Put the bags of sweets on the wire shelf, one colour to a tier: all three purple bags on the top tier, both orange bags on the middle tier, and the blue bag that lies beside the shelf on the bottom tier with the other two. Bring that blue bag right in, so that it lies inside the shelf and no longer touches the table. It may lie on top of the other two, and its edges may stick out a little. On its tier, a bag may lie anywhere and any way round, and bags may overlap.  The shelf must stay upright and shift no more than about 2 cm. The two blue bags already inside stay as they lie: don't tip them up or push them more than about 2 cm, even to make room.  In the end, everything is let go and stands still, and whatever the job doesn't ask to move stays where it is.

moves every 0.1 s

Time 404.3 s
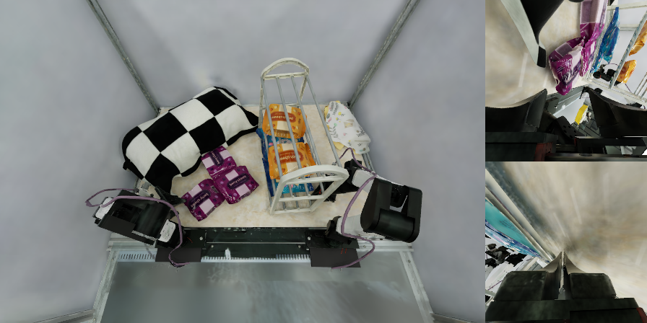C560 R566715325448583521572556458003 L430693309557557559548418532090

R486496498500501505500
R488496499500501505500
R490497500500500505500
R491497500501500505500
R492497500501500504500
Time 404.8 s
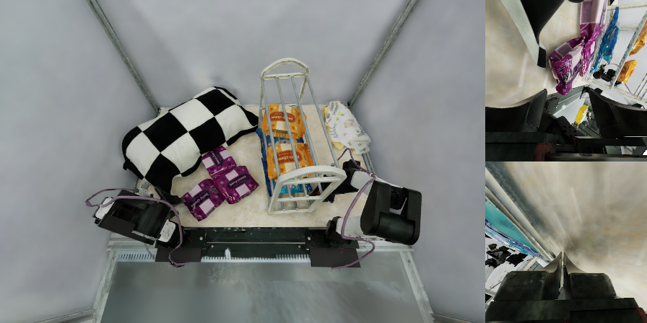C560 R565715324448583521571556458003 L430693309557557559549419532090

R492497500501500504500
R492497500501500504500
R494496500501500504500
R495497501501500504500
R497497501
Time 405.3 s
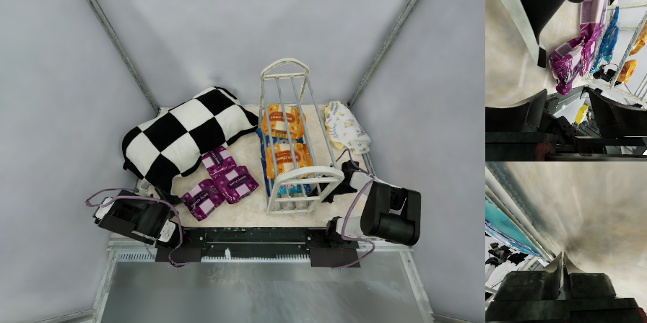C560 R564715324446582521570557457003 L430693309557557559549419532090

R498497501
R499498501
R499498501
hold
hold
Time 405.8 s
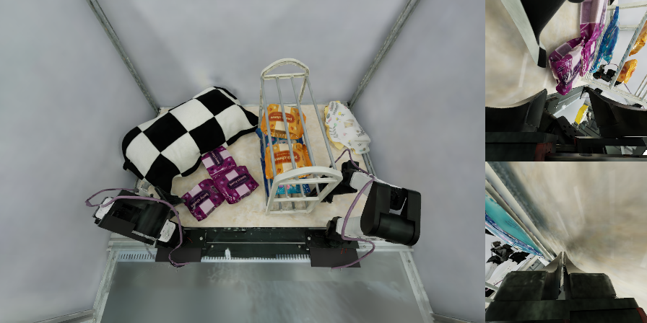C560 R563714324444580521569559458003 L430693309557557559549419532090

hold
hold
R509496496499498500500
R516492491498497500500
R524482496499497501500
R531477504500498499500
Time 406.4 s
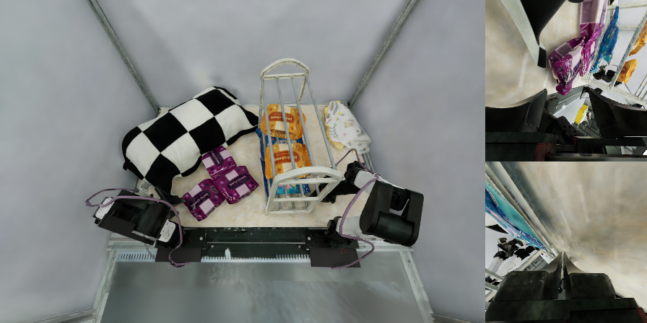C560 R564711323441577522566562457003 L430693309557557559549419532090

R530479518503498498500
R526483526504497498500
R518492520502497498500
R515494525503497498500
R512495530504497499500
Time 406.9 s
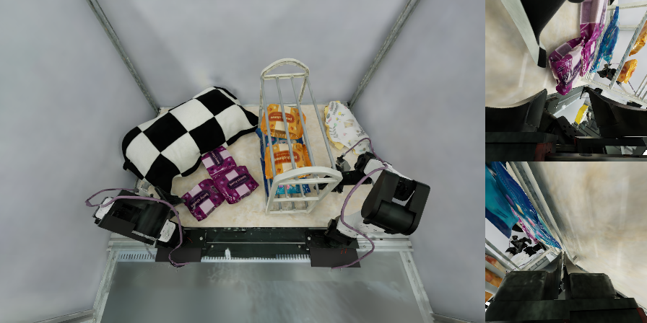C560 R570702333436572527561569461003 L430693309557557559549419532090

R512493539506497499500
R511494545507498500500
R507495546507497500500
R505496548507498500500
R505496549508499500500
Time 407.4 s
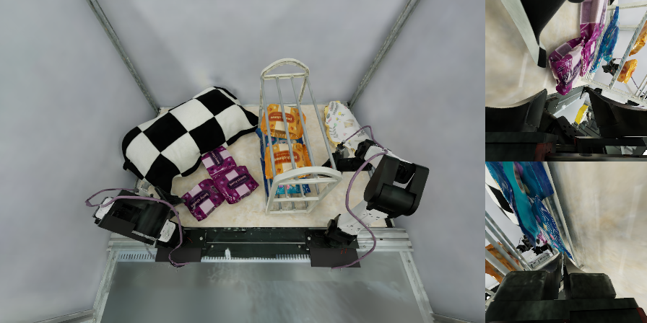C560 R570697349428562532554578469003 L430693309557557559549419532090

R505497550509499500500
R505497551509499500500
R504497552509499500500
R503497552509499500500
R503497552509500501500
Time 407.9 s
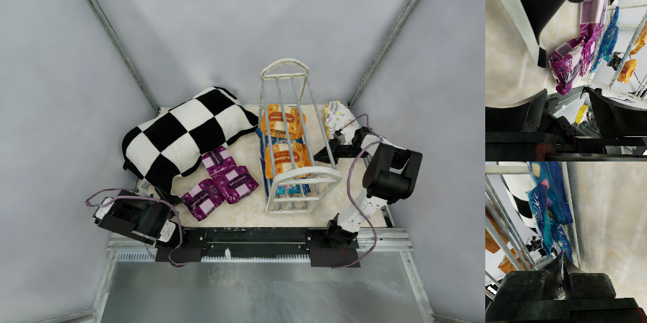C560 R569692366422551536546586478003 L430693309557557559549419532090

R503497553510500501500
R503497554510500501500
R502497554510500501500
R502496555510500501500
R501496554510500501500
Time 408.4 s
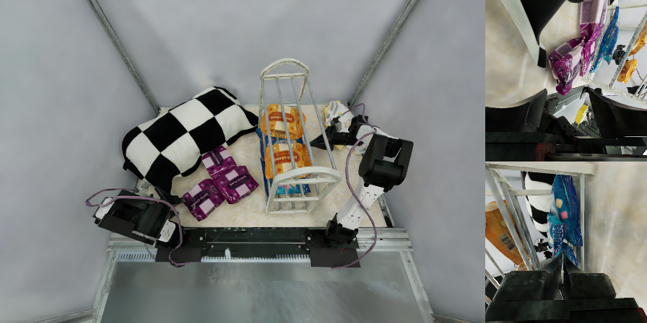C560 R567688383417539539537592487003 L430693309557557559549419532090

R501496554510500501500
R503497555511500500500
R504497557511501500500
R505501545509502498500
R495503539507503496500
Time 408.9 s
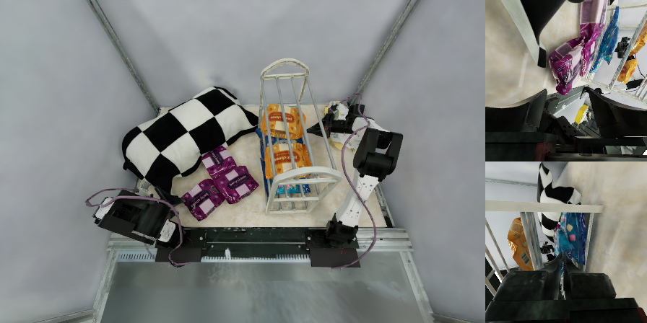C560 R567685399413528541529595497003 L430693309557557559549419532090

R484504536505503495500
R474504536505503494500
R468506535505503493500
R480508529504505492500
R487511527504507492500
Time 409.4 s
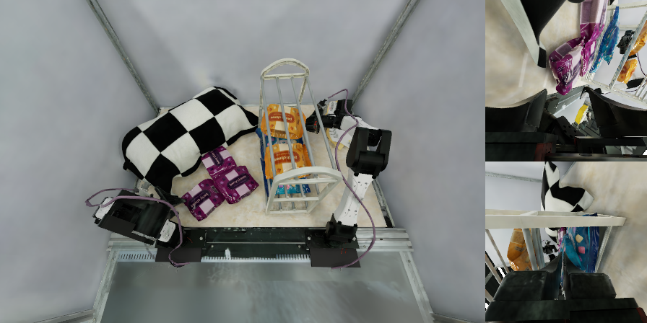C560 R554682404410525536526596500003 L430693309557557559549419532090

R491515526502508491500
R494517528502508491500
R494519529501508491500
R498518531502508490500
R504514534504509490500
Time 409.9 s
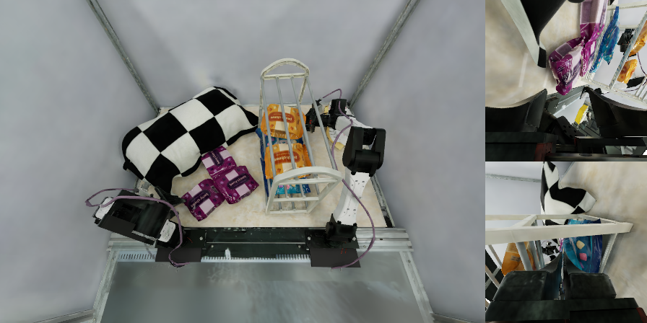C560 R550684407410525535526597498003 L430693309557557559549419532090

R505510534505509490500
R504510531505509490500
R502512530504508490500
R501513529504508491500
R500513530504508491500
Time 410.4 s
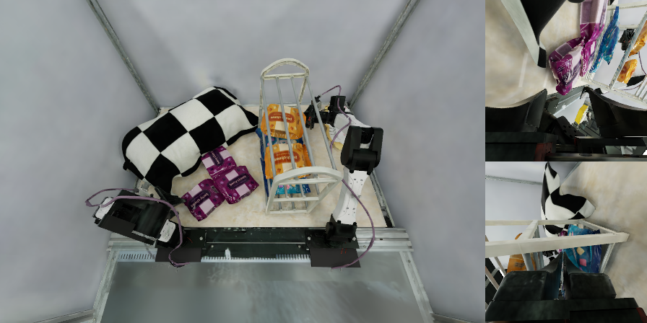C560 R549683411410525536526597499003 L430693309557557559549419532090

R500513528503508491500
R502512527504508491500
R503511525505508490500
R505512522504509491500
R505513521504509491500
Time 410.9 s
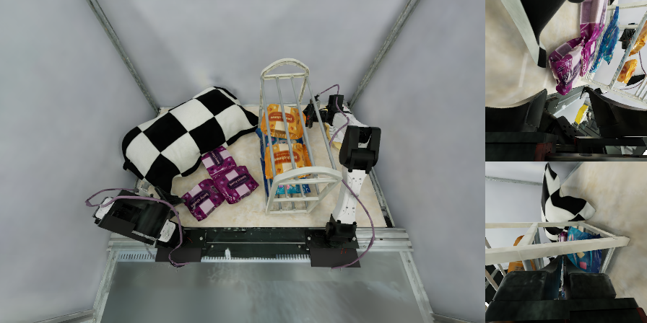C560 R548683413410525536526597499003 L430693309557557559549419532090

R505513521504509491500
R505513521504508490500
R504512519503508491500
R504511516503507492500
R504510515503507493500
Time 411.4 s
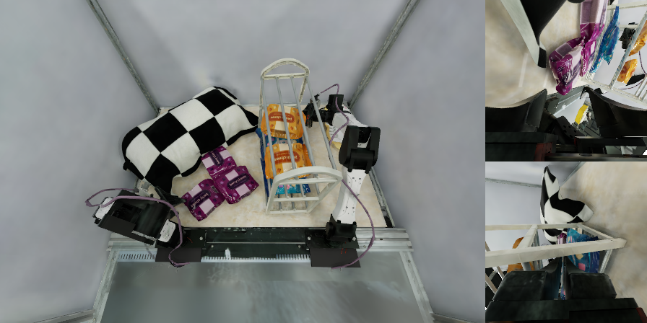C560 R549684414411526537528596500004 L430693309557557559549419532090

R504510515503507493500
R504510514502506493500
R504508511501505494500
R504506509501505495500
R504505505500504496500
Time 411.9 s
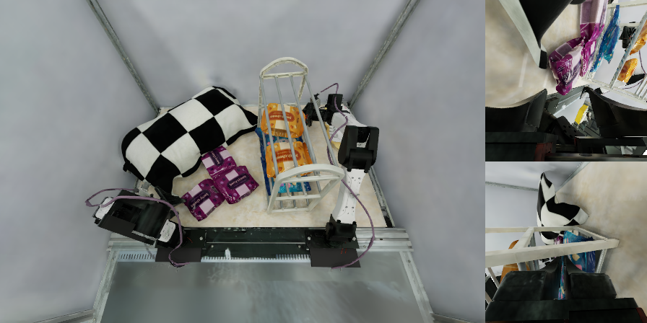C560 R549685417413529541532595501004 L430693309557557559549419532090

R504504503500503497500
R503502502
R502501500
hold
R501499499
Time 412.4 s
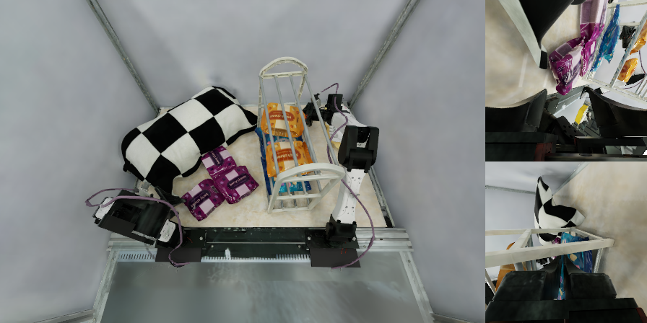C560 R549687418415531543534594500004 L430693309557557559549419532090

R501499498
R501498498
R501499498
R501499498
R501499498
R501499498
R501499498
R499499501
R498499504
R497499507
R496498510
R495498512
R494498514
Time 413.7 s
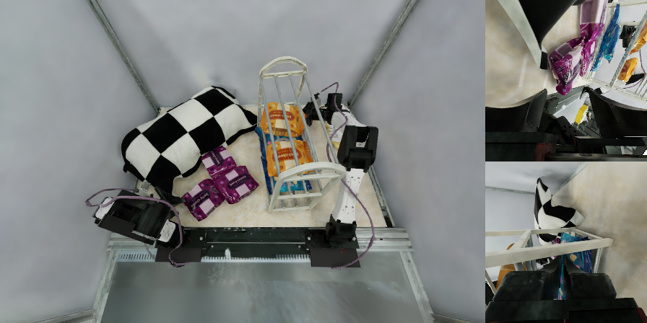C560 R550687419415531543535594500004 L430693309557557559549419532090

R493498513
R492498511
R493498509
R493497506501499501500
R498498498
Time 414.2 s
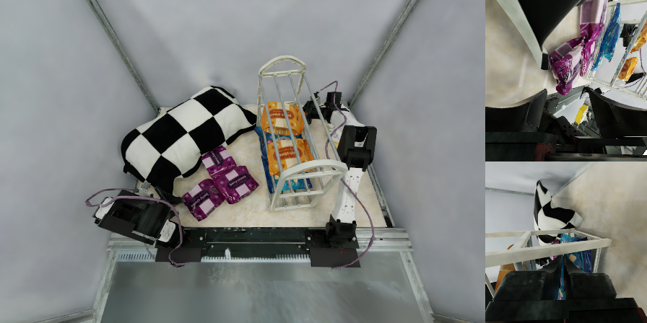C560 R549687421415532543535594500004 L430693309557557559549419532090

R503498490501498501500
R516499485500497501500
R528499480500497502500
R536492475500496503500
R542489471500497504500
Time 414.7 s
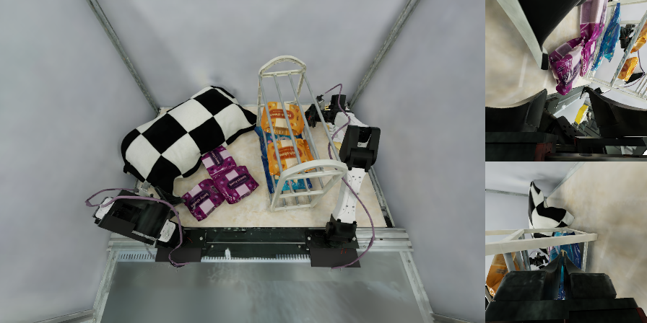C560 R558692420418535545539592499004 L430693309557557559549419532090

R536487461498496503500
R526485454497496503500
R515483448495495502500
R510483445495496501500
R506486444493497500500
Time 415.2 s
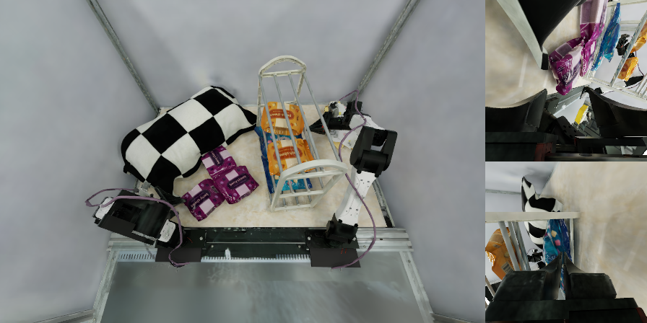C560 R570693408421541545543590494004 L430693309557557559549419532090

R505490444492498499500
R505493445491499498500
R506495445491500497500
R504496444490500497500
R503496444490500497500
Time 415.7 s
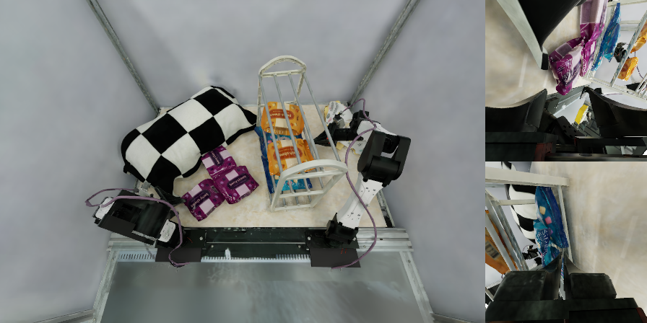C560 R574695388426554541552584484004 L430693309557557559549419532090

R502496446490500497500
R502497445489500498500
R501498445489500498500
R501498444489501498500
R500498444489501498500
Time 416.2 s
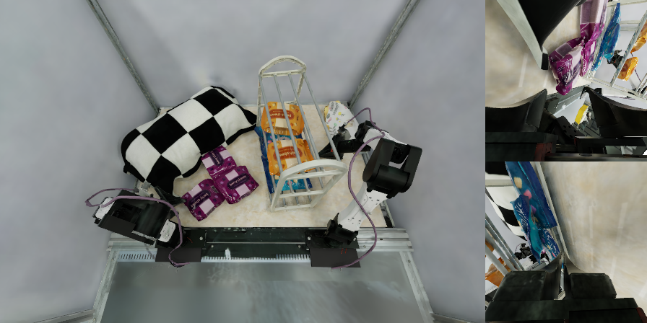C560 R578698371432564536559576475004 L430693309557557559549419532090

R500498445489501498500
R499499446489501498500
R498500445489501498500
R497501444489501498500
R496501445489501498500
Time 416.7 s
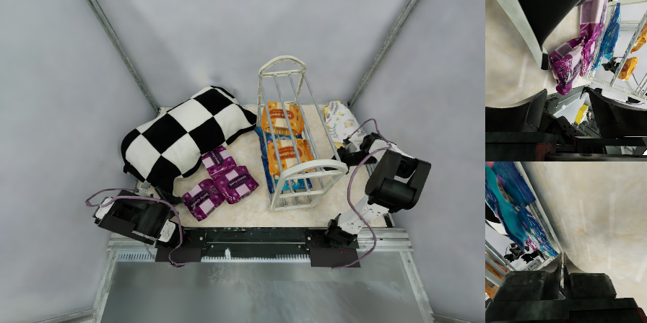C560 R581701353441575531567567467004 L430693309557557559549419532090

R495503447489501499500
R493504449490501500500
R491502461492501502500
R488503466493501503500
R486502471495501504500
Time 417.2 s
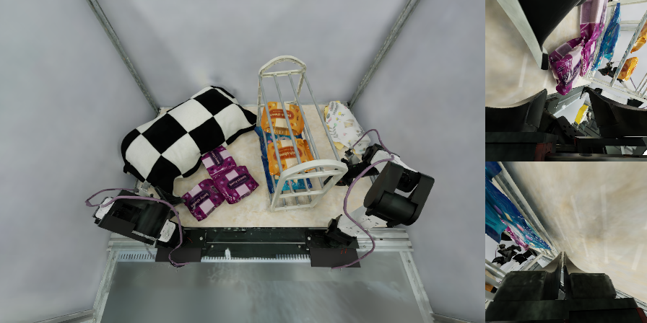C560 R582704338449582525572557461004 L430693309557557559549419532090

R484504471495502505500
R487501479497502505500
R487500485498502506500
R486500489498501507500
R485500488498501507500
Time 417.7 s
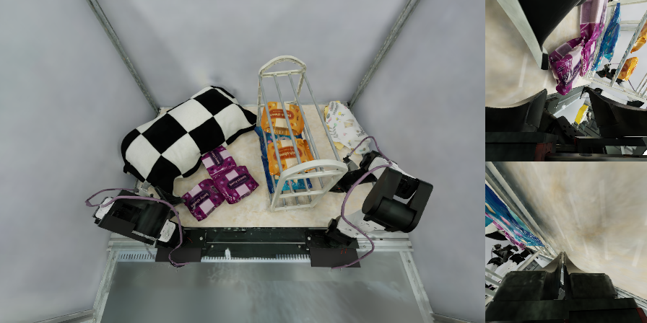C560 R580707332450583523572555459004 L430693309557557559549419532090

R484499488498501507500
R484499489498501507500
R484498489498501508500
R484499489498502508500
R485497491498502508500
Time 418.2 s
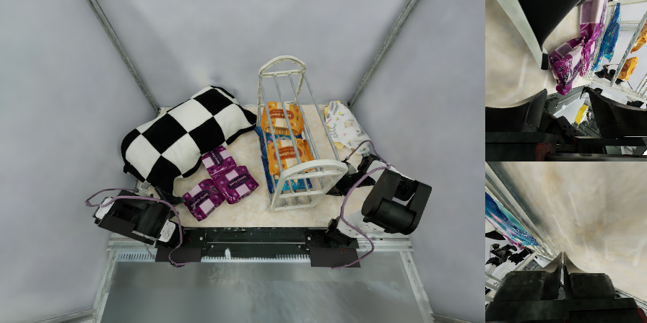C560 R579709329449583522572555458004 L430693309557557559549419532090

R486495493498502508500
R488493495499502507500
R488493495498502508500
R487493495498502508500
R487493494498502508500
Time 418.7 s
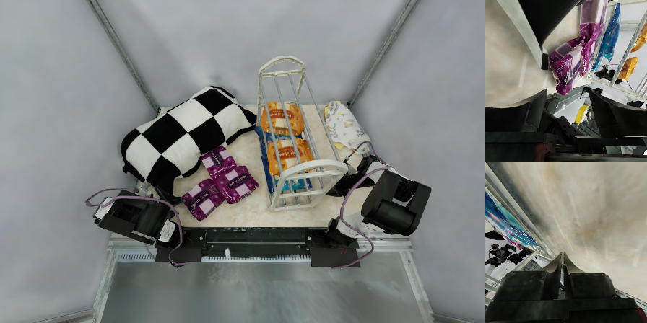C560 R579710329450583523572555459004 L430693309557557559549419532090

R488493495498502508500
R489493496498501507500
R492494498499501505500
R495496499499501504500
R497498500
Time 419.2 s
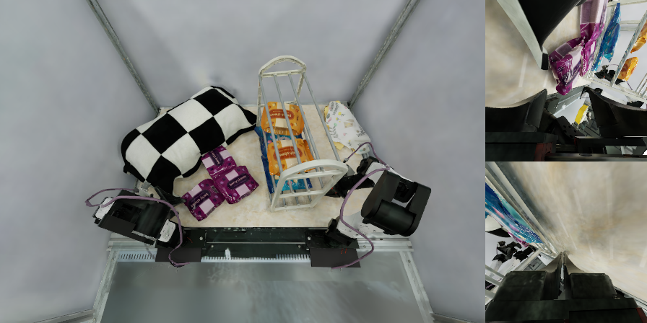C560 R576708328445580523568559457004 L430693309557557559549419532090

hold
hold
hold
hold
R497508498501500499500
R492516497501501498500
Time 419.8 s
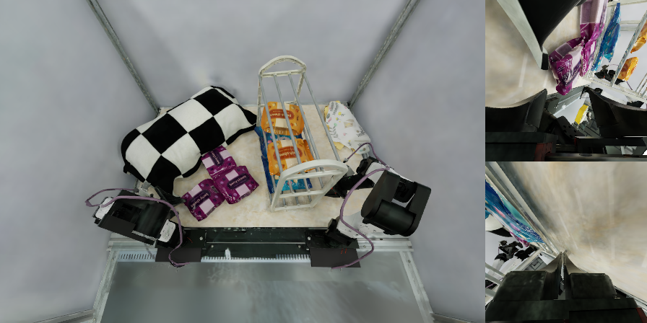C560 R575709327444580522567560456004 L430693309557557559549419532090

R486519496
R485517500502501498500
R486511505503501498500
R487507506503501498500
R488504504503501498500
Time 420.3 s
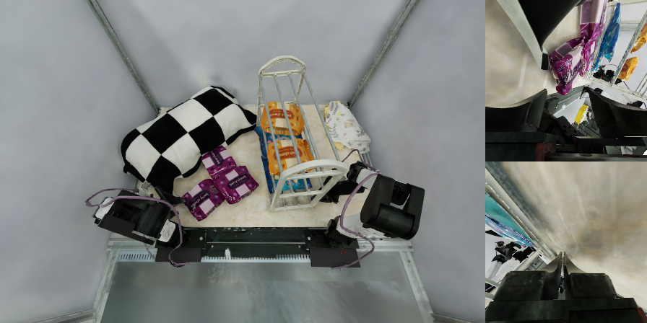C560 R568714323444580520567559455004 L430693309557557559549419532090

R488502502503501498500
R487500499
R485500496
R485499495500500502500
R486499494
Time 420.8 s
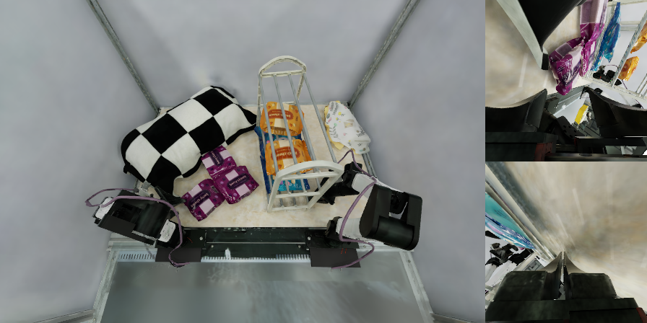C560 R564714323446581523569558457004 L430693309557557559549419532090

R489499494499498502500
R492499493499497502500
R500496492498497502500
R508493491497497503500
R516484492497497503500
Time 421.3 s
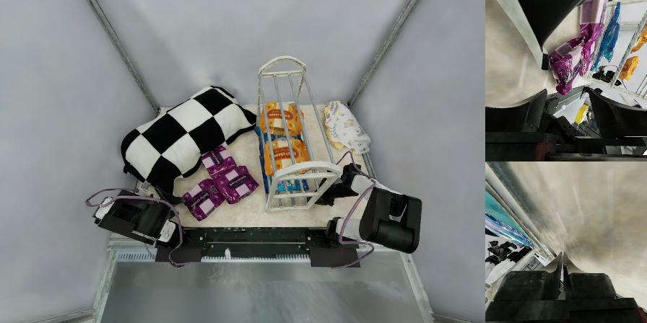C560 R564714320445581520569558456004 L430693309557557559549419532090

R524475497499497503500
R529469507507494501500
R531468510512492500500
R528469510517489500540
R526470511521487499540
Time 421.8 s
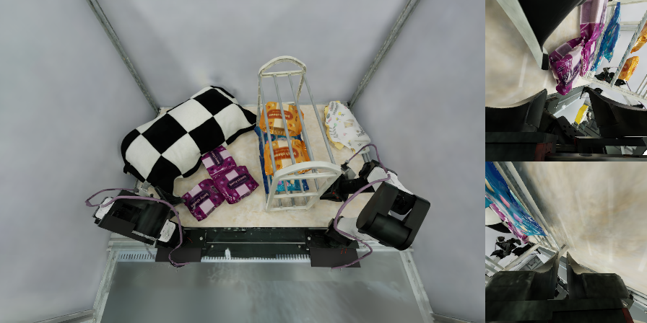C560 R575703324444578527569562463029 L430693309557557559549419532090

R523472513525486499540
R520473514526486499540
R518475515527486498540
R517476516528486498527
R516476517528487497508
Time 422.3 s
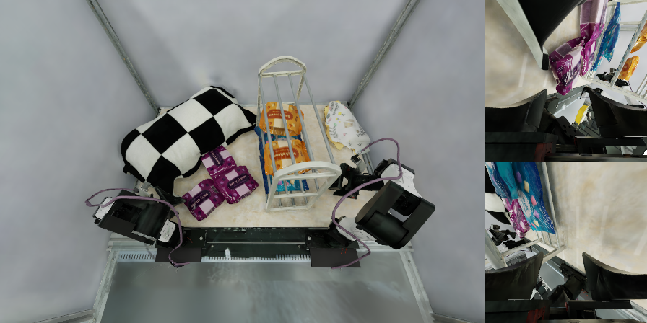C560 R582695328441570539572568488087 L430693309557557559549419532090

R516476517529487497500
R515476518529488497500
R515476518529488497500
R514476518530488497500
R514476518530489496500
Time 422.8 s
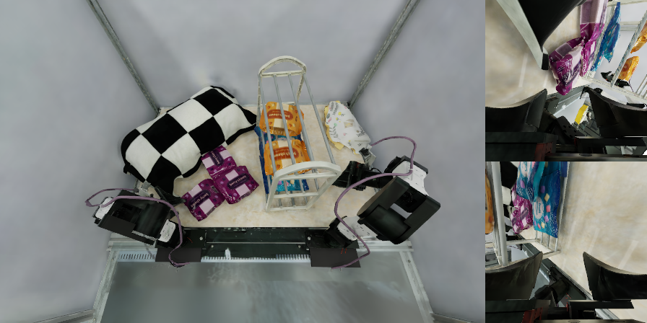C560 R587687334436556552574565520090 L430693309557557559549419532090

R513475519530490496500
R513475519530490496500
R514476520528492496500
R515478519526493496500
R511484514519496497500
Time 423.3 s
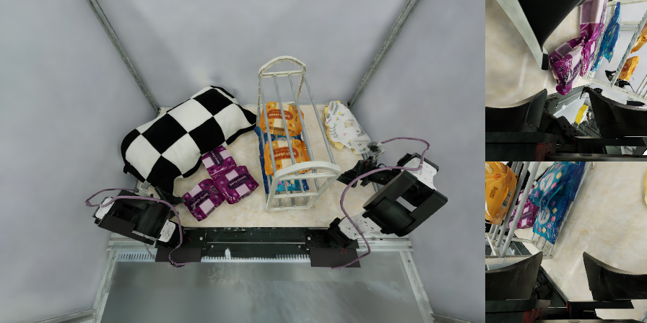C560 R591681339432543560572554543090 L430693309557557559549419532090

R507488510513497498500
R504492506508499499500
R504493505505499499500
R505494505504500499500
R505495505504500499500
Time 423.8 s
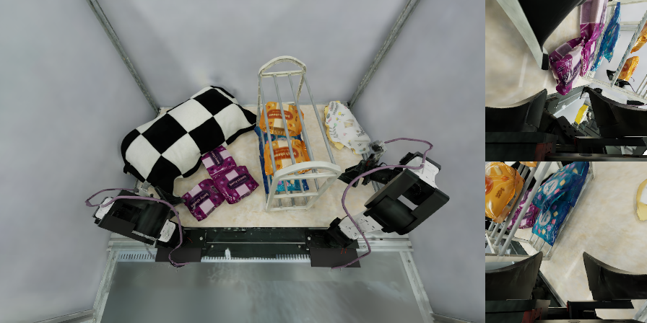C560 R591679341431538562572549550090 L430693309557557559549419532090

R505496505503500499500
R503498503
R502499501
hold
hold
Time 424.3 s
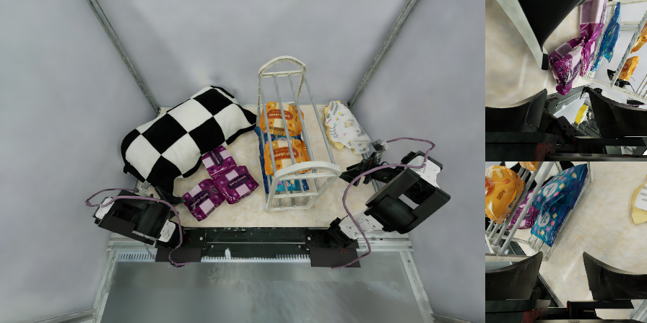C560 R592678342431537562572547551090 L430693309557557559549419532090

hold
hold
L506506506500501501500
L511512512500503502500
L516516515501504502500
L517517517
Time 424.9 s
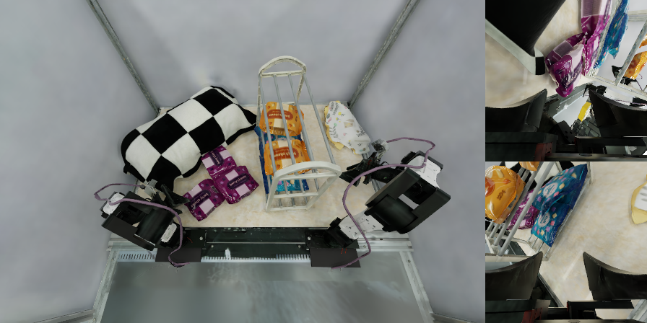C560 R592678342431537562572547551090 L434695311560559554553420529090

L513516518502497500500
L510515519502495499500
L509513519502495499500
L509511518502495499500
L505508515502496499500
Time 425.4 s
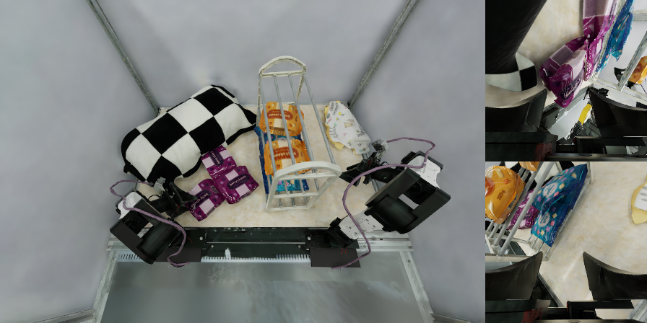C560 R592678342431537562572547551090 L439700315559559554553420529090

L507508511502498498500
L507507508501498498500
L510507506502500498500
L508505505
L505504503501499498479
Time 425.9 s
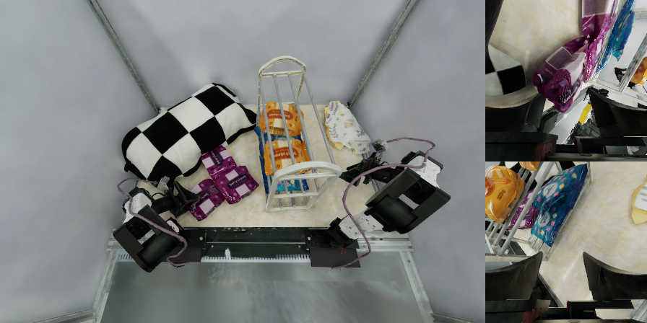C560 R592678342431537562572547551090 L442701317560559554553420528087

L501503502501499499479
L499503500501499499462
L497503499501499499476
L496503499501499499460
L494502500501499499460
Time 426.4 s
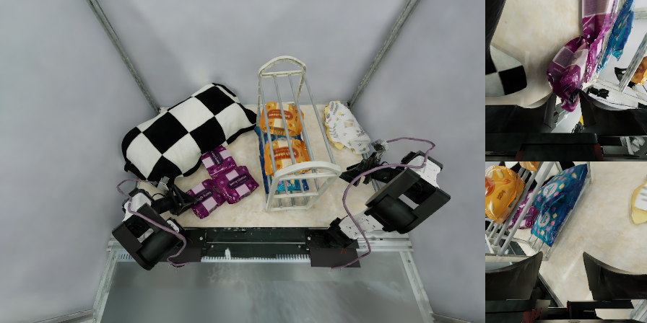C560 R592678342431537562572547551090 L442702316560558554553420527046

L495502500501499500460
L496501501501499500460
L496501501500499501460
L496501501500499501460
L496501501
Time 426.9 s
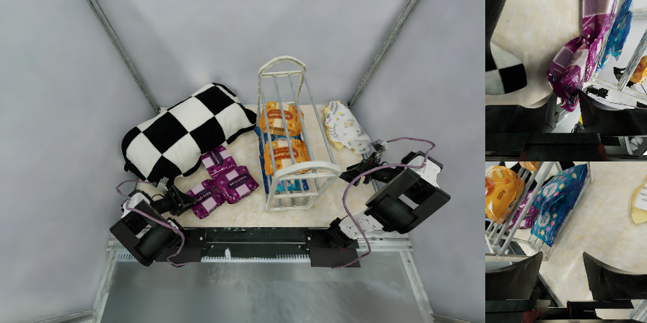C560 R592678342431537562572547551090 L441702316561557555552419527044

L497501501
L497501502
L497501502
L497501502
L497501502
L498501502
L498500501
L498500501
L498500501
L498500501
L498500501
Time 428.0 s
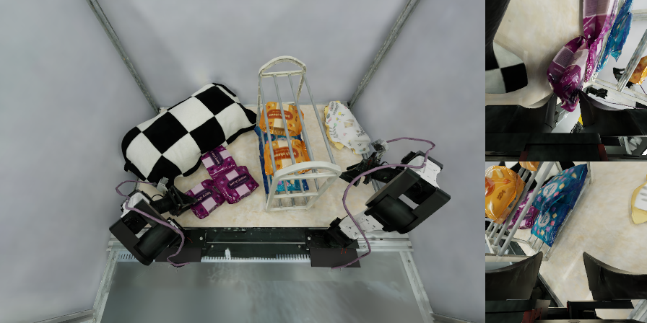C560 R592678342431537562572547551090 L441702316561557555551419528044

hold
hold
L502489497500502499490
L505477493499503497490
L506461494501506493490
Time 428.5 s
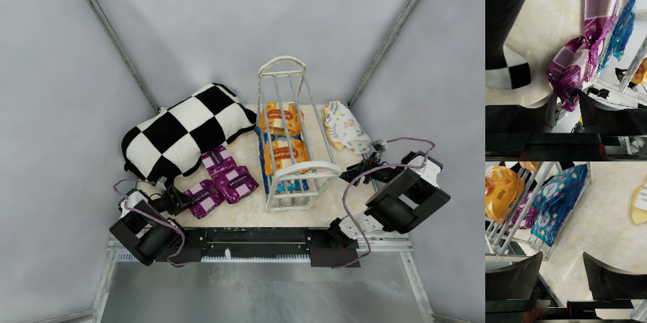C560 R592678342431537562572547551090 L438700316559561554555422528044

L510447494504507486490
L513438496505503478490
L513434497506498471490
L516435509506494471490
L519435521507493472460
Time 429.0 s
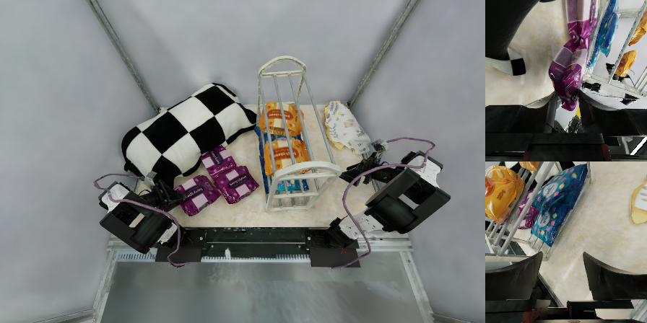C560 R592678342431537562572547551090 L434688316564556553550417526041

L524429530506495477460
L528423531504496479460
L526434523502495480490
L529432518501496479490
L533431514498498478490
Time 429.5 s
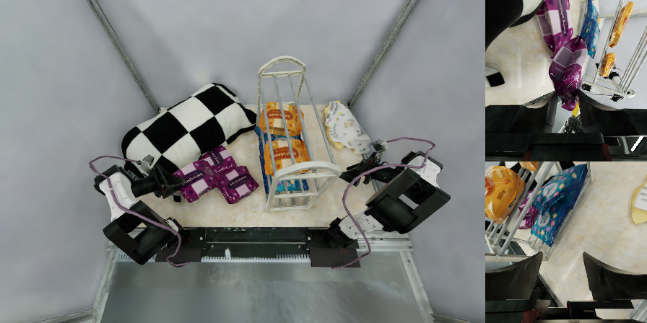C560 R592678342431537562572547551090 L437670325567551554548415521041

L536422514499502479490
L533433510501501480490
L533433507501501479490
L535433504499502478490
L537423505500505480490
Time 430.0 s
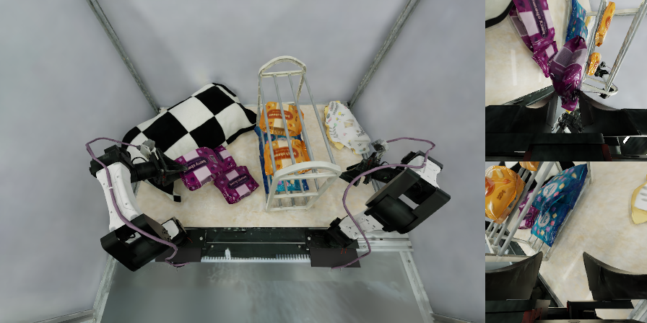C560 R592678342431537562572547551090 L443654330570549551546413520041

L533434502502505481490
L533434500501505479490
L533434499498506479490
L536424500499509480490
L539418499501511480490
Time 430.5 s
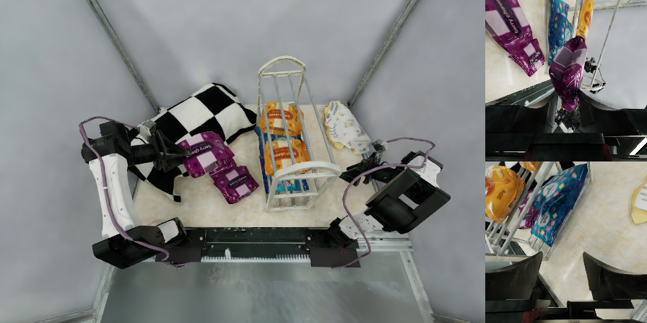C560 R592678342431537562572547551090 L452632334576545548543411516041

L537421496499511480490
L536425493498511480490
L532431492499512482490
L530437490500513483490
L523454488500511485490
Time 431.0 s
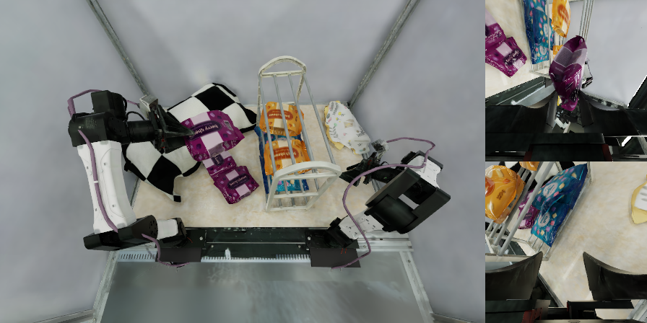C560 R592678342431538562572547551090 L460612336581540543539409511041

L518468487499509486490
L513480486498508487490
L512482486499508488490
L511482487501508488490
L511482488502508488490
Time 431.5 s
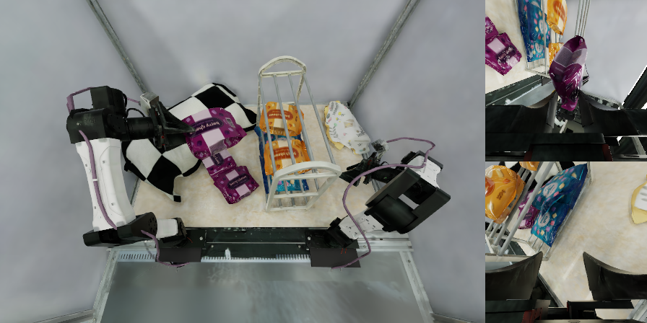C560 R592678342431538562572547551090 L461608336583538541536408513041

L511482489502508489490
L510484489503507490490
L507487491503506492490
L505489493502504494490
L503492495502503496490
